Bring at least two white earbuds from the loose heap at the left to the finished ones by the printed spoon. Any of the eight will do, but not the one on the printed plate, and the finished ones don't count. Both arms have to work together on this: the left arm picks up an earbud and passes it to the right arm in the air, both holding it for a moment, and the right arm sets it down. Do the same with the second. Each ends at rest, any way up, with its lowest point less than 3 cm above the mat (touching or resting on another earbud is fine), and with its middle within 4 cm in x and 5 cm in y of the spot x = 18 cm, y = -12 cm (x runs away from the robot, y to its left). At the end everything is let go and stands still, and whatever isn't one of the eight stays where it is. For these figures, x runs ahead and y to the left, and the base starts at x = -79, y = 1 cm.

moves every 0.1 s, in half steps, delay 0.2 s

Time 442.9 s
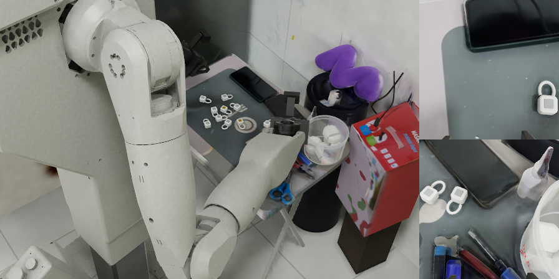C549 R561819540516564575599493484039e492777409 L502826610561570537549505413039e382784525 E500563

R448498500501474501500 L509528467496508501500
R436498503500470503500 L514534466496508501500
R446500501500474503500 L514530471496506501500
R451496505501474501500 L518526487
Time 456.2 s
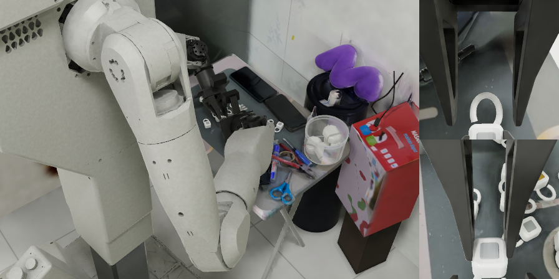C549 R518834558466561571590500543035e502778418 L516832560537552423410500456018e395775573 E500563

R499496501500500500493
R500498500500500500493
R499498499500500500493
R500498500500500500493
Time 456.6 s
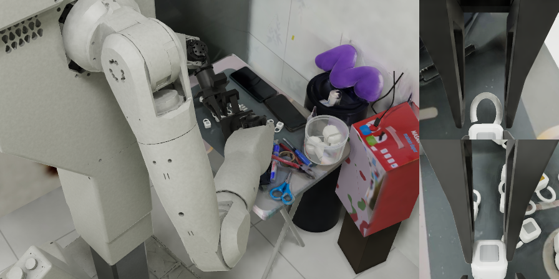C549 R518834558466561571590500543025e502778418 L516832560537552423410500456018e395775573 E500563

R500496500500500500493
R501496501500500500493
R500498500500500500495
R500498500500500500495
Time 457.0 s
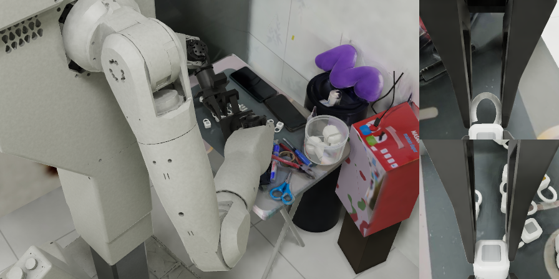C549 R518834558466561571590500543018e502778418 L516832561537552423410500456018e395775573 E500563

R500498500500500500507
hold
hold
hold
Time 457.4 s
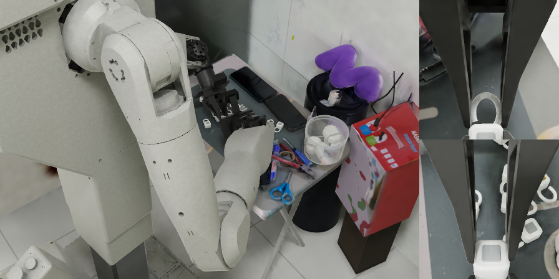C549 R518834558466561571590500543018e502778418 L516832561537552423410500456018e395775573 E500563

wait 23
L500498500500500500523
L500498500500500500523
R497496500 L500496500500500500515
R497494500
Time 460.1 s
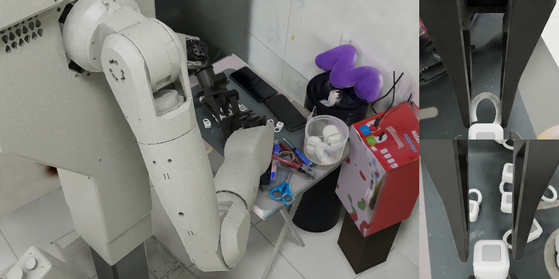C549 R518834558466561571590500543019e502778418 L516832561537552423410500456032e395775573 E500563

R499494501
R500496500
hold
R503492494 L496492510
R508486491 L492486517
R517484488 L484482531
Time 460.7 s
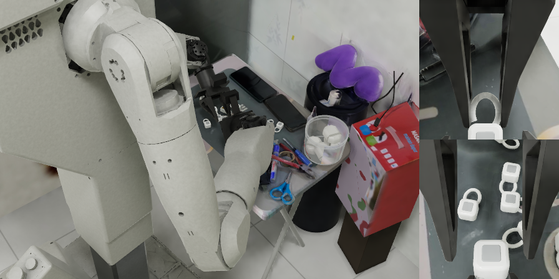C549 R518834558466561571590500543019e502778418 L516832561537552423410500457039e395774573 E500563

R529480487 L477478547501498501500
R544484489494500497500 L470482557506488506500
R551484496493500496500 L467484560509478508500
R565484510491500494500 L463488559510470510500
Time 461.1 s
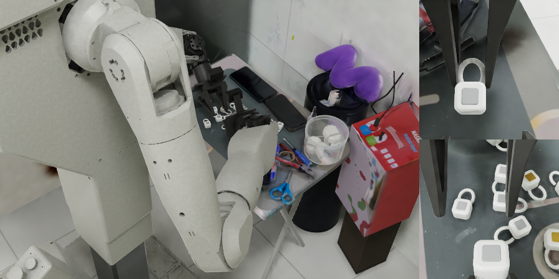C549 R521832557466562571590500543019e504777418 L513829566537552423410499456039e392773575 E500563

R577486518491500495500 L454500550510468515500
R581490525490500493500 L453504549512468517500
R578496528490500493500 L457502550513468515500
R570500531490500493500 L460502556513466515500
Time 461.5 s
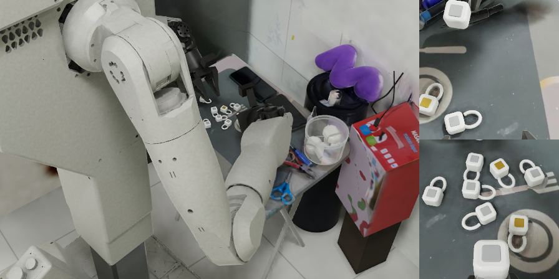C549 R532829559467566568590500544019e511776422 L507826578548560436422497438039e382770577 E500563

R560504533490500496500 L459506555513466515500
R550510534490500496500 L457510550513466515500
R542510537491500495500 L458512549513466515500
R528514535493500496500 L460516550513466515500
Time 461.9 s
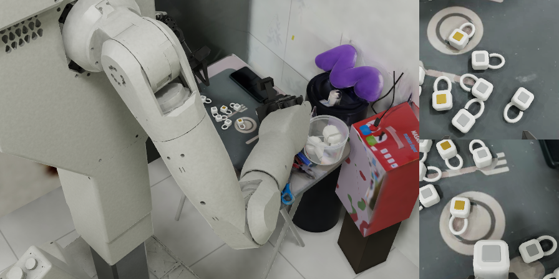C549 R545831564470572562590500543019e519775431 L501827590555570455440496420039e371768577 E500563

R519518532494500497500 L463518550513466515500
R505522527 L467526546510472513500
R495520523 L474530539506480508500
R493512513 L486522523504490504500
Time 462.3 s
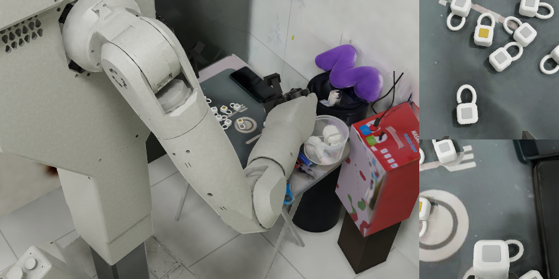C549 R551835570473576559590499543019e522774439 L494830601556579475461499408039e365767574 E500563

R495508509 L502524513503494503500
R496508507 L513526501
R496510507 L520524494
R494506506 L513512498
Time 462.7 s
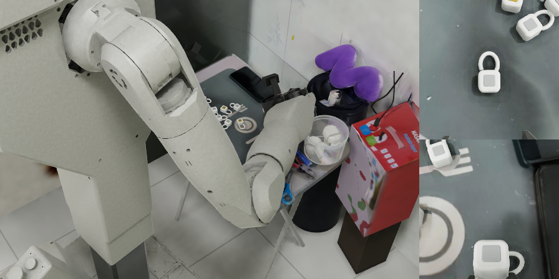C549 R550838572473576559590499543019e522775443 L491836606554582481467500405039e364768572 E500563

R497502506 L511506503
R500500506 L510508501
R500500506 L510512501
R499500504 L513510496
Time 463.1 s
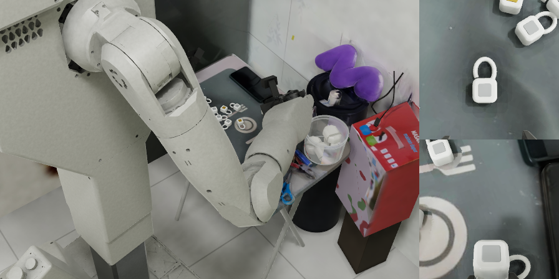C549 R549840573472576559590500543019e521775444 L493839605554582481468499405039e367769571 E500563

R499498504 L510504498
R500498503 L510504501
R500496503 L510506501
L508506500
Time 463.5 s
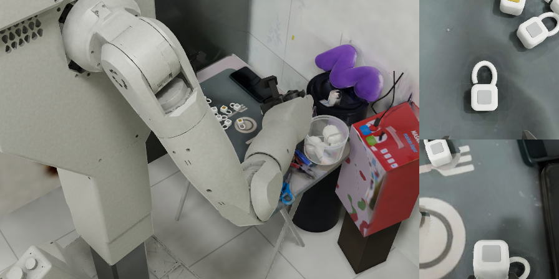C549 R549840573472576559590500543019e521775444 L494841604554582481468499405039e369770571 E500563

L506500500
L503498503
L501496504
L503496503
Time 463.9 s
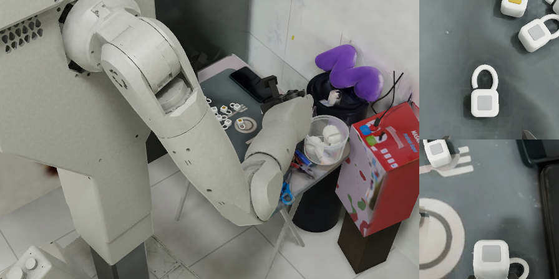C549 R549840574472576559590500543019e521775445 L495843604554582481468499405039e370771570 E500563

hold
hold
hold
hold
hold
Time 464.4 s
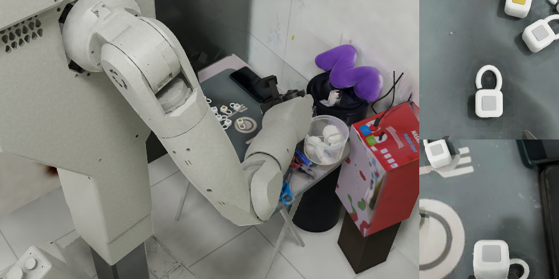C549 R549840574472576559590500543019e521775445 L495843604554582481468500405039e370771570 E500563

R497504503 L503504497
R496508507 L507508496
R490516513 L514514494
R488520519 L517516494
R490520519 L515516495
R492518517 L513514496
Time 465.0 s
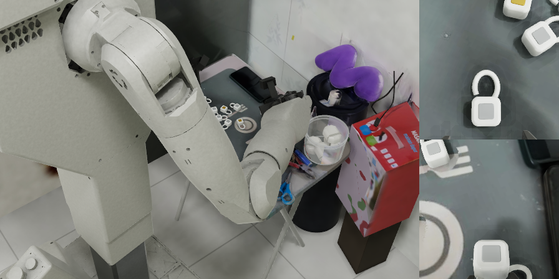C549 R549843575473576559590499543019e520776447 L497845603554582481468500405039e372772570 E500563

R496508510 L507508498
R497508509 L506506500
R497510509 L506506500
R496508507 L506504500
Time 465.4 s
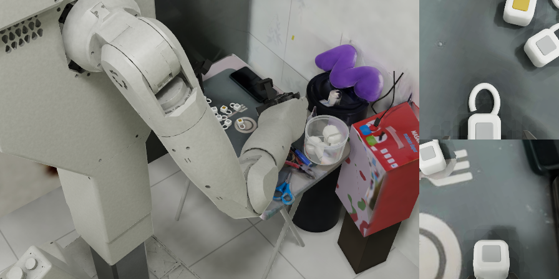C549 R547847578472576559590500543019e519776450 L499848602554582481468500405039e375773569 E500563

R493506507 L504504499
R496508507 L504504499
R499506504
R499502504 L501502501
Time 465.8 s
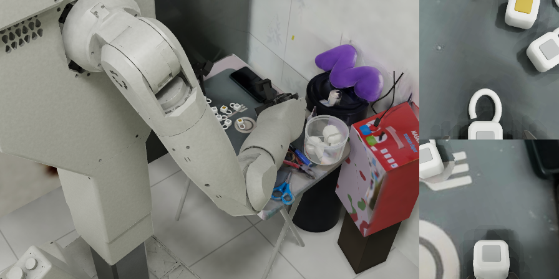C549 R546849579472576559590499543019e518777452 L500850602554582481468500405040e376773569 E500563

R499502504 L501500501
R499504504
R497502503
hold
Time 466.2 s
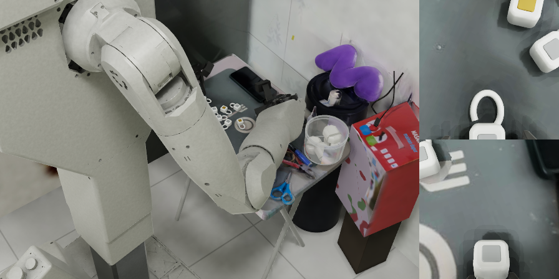C549 R546850580472576559590499543019e518777453 L500850602554582481468500405040e376774568 E500563

hold
hold
hold
R500500497499500501514 L500498500500498500495
R501498499499500501511 L500498500500498500495
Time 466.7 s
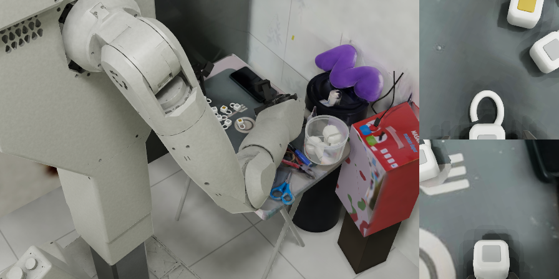C549 R546850581472576559590499543019e517777454 L500850602554582481468500405040e376774568 E500563

R500498500500500500506 L499498499500500500493
R497496500 L499496499500500500493
R497496500 L499496501500500500493
R500496500 L499498501500500500493
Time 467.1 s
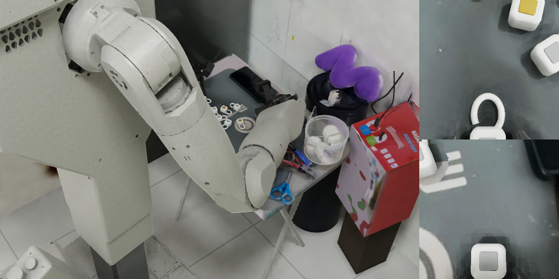C549 R546851581473576559590499543029e518777454 L501850602554582482468500405032e377774568 E500563

L500498500500500500493
L500496500500500500493
L500496500500500500493
L500496500500500500493
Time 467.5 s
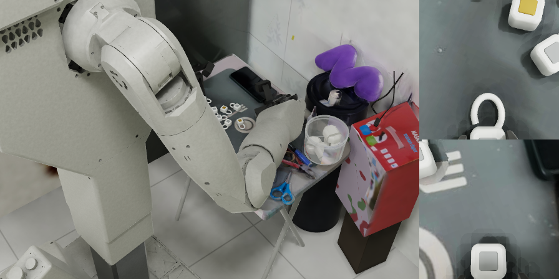C549 R546851581473576559590499543029e518777454 L501850602554582482468500405021e377774568 E500563

L500498500500500500493
L500498500500500500495
L500496500500500500495
R501488496 L500484500500500500507
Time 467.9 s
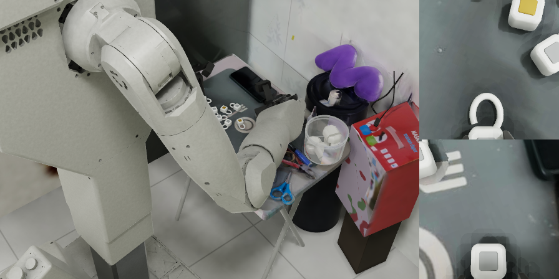C549 R546851581473576559590499543029e518777454 L501850602554582482468500405018e377774568 E500563

R503476491 L499474499
R501460482 L503454494
R502456469 L503444491499504499500
R498452451503502503500 L508438469496514496500
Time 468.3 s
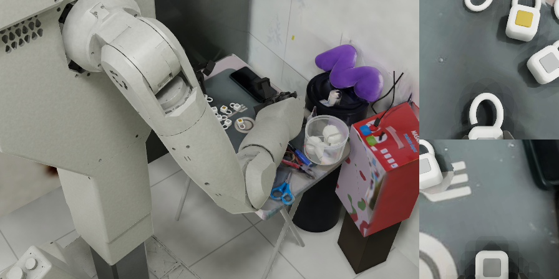C549 R545848581472576559590499544029e518777452 L502847601555582482468500405018e376774569 E500563

R492446439507502504500 L516436449493524493500
R480452434507500504510 L524448437491526492500
R475460434504500504510 L528460436493526490500
R473464441504500504507 L529466441494524492500
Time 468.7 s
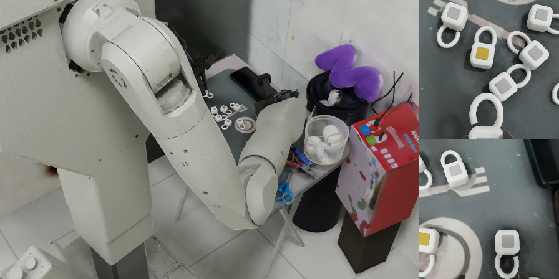C549 R544837573472573562590498543031e518776441 L503837594554580473458498409018e374772571 E500563

R471464441506500506500 L526474439494526492500
R469464437507500504500 L529478439493526490500
R472472443 L524482449494522492500
R466476443506500503500 L527484446494526492500
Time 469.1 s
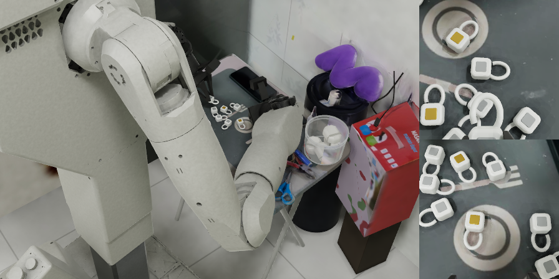C549 R538829563469569565590499543038e515776427 L507832582552575460442496418018e376771573 E500563

R462472444509500505500 L524490443493530490500
R472478457507500504500 L520492461494522492500
R468490458504500504500 L521494467494522492500
R471488464506502503500 L518496464493526493500
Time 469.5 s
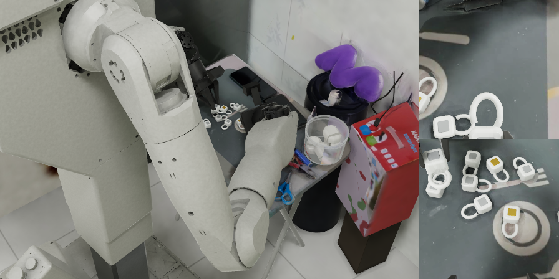C549 R532824552467565568590499544038e511774415 L511830570548570447428497431018e382772574 E500563

R475484471506502503500 L516498471494520494500
R474500484 L518496476494522492500
R477506498503500500500 L514500477494524492500
R482506505 L514500483494520494500
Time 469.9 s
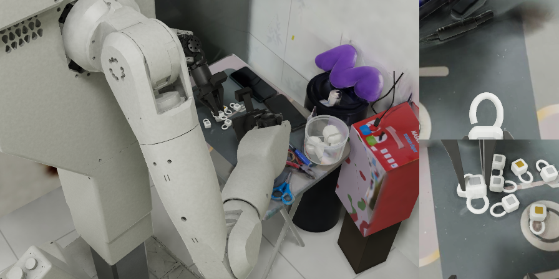C549 R526822547466562571590500543038e507772407 L514831564542565437418498443018e387773575 E500563

R486506509 L512496487496512496500
R493506513 L508496491496508496500
R496506513 L505498491497506497500
R497504514 L503500491497506500500
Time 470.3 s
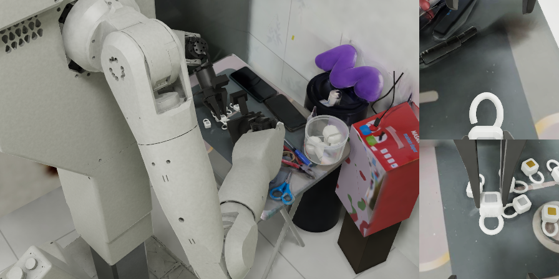C549 R522824547466562571590500544038e505773407 L516831561536562430411500454018e393773575 E500563

R502500510 L504496493
R500500511 L506494497
R500502511 L504494499
R500500511 L501496499
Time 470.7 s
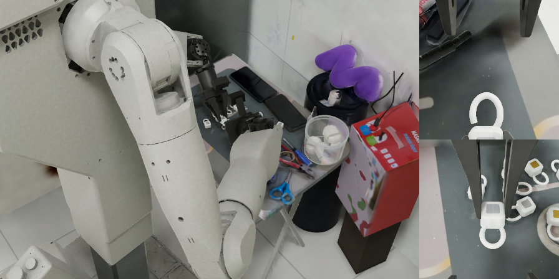C549 R521826548466562571590500544038e504774408 L516832560534561429410499457018e394773575 E500563

R502496507 L500496497
R503496503 L500496497
R503496503 L501496499
R503496503 L501496499
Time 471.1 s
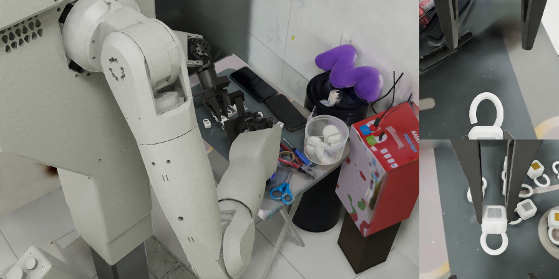C549 R521827549466562571590500544038e504774409 L516832560534561428410499457018e395773575 E500563

R503496503 L501496499
R501496501
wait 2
R496502504
R493506510
R492512517
R489514523
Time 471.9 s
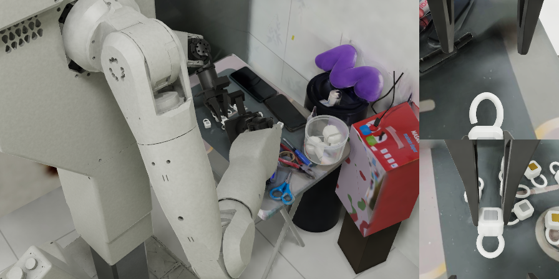C549 R521827550466562571590499543038e504774410 L516832560534561428410499457018e395773575 E500563

R493508516
R495504514
R495506511
R496506510
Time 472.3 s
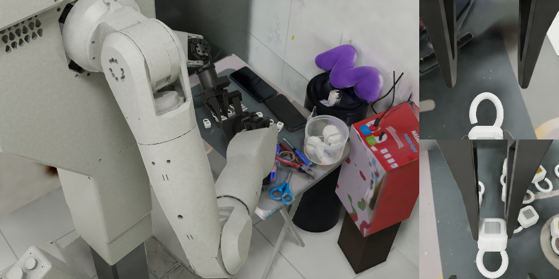C549 R519830553466561571590500543038e503776413 L516832560534561428410499457018e395773575 E500563

R495504511
R495504511
R496502510
R495502509
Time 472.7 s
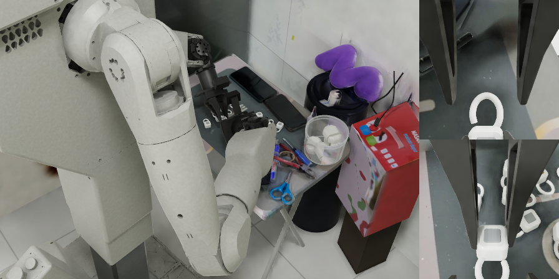C549 R519832555466562571590500543038e502777415 L516832560534561428410499457018e395773575 E500563

R496504507
R497504506
R497500506
R499498504500500500495
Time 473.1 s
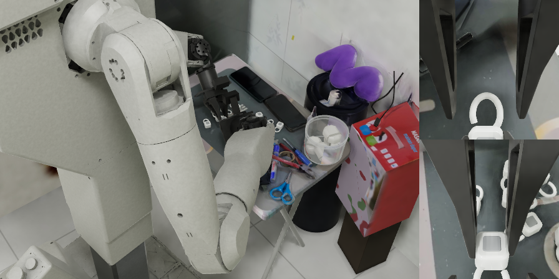C549 R518833556466562571590500543038e502777416 L516832560534561428410499457018e395773575 E500563

R499496501500500500495
R499496501500500500493
R500498500500500500493
R499498499500500500493
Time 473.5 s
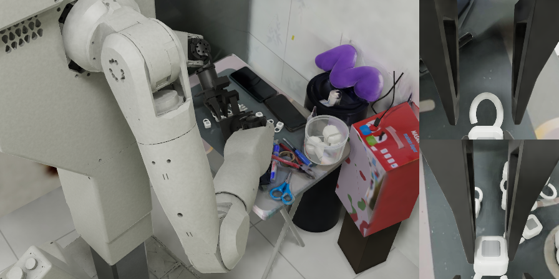C549 R518833557466561571590499543033e502778417 L516832560534561428410499457018e395773575 E500563

R497496500500500500493
R500496500500500500493
R500498500500500500493
R499498499500500500493
